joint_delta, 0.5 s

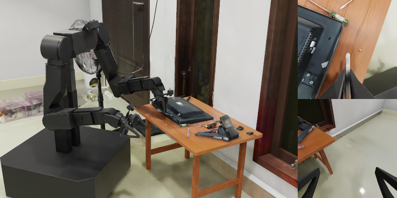R joints 3 4 -2 -105 -5 1 31, 449 -228 104, 94 1 -34, 0 -100 -1, 99. L joints 16 -15 -21 98 20 1 -80, 445 142 65, 42 -19 -89, -38 -93 2, 8. Camera 985 -1606 805, -32 88 -34, 94 34 0

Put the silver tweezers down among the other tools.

L506500496495498504503492
